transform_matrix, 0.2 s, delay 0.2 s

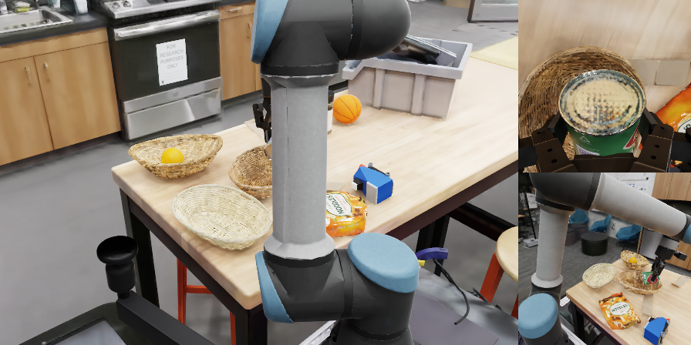R 443 -243 101, -30 16 -94, -93 -27 25, 63. Camera -331 629 701, 60 -61 -51, -71 -70 0
matrix: 0.216 -0.929 -0.300 0.443 -0.949 -0.272 0.157 -0.243 -0.228 0.251 -0.941 0.101; gripper: 0.063

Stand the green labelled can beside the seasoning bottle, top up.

matrix: 0.068 -0.963 -0.262 0.460 -0.977 -0.011 -0.214 -0.279 0.203 0.270 -0.941 0.145; gripper: 0.023
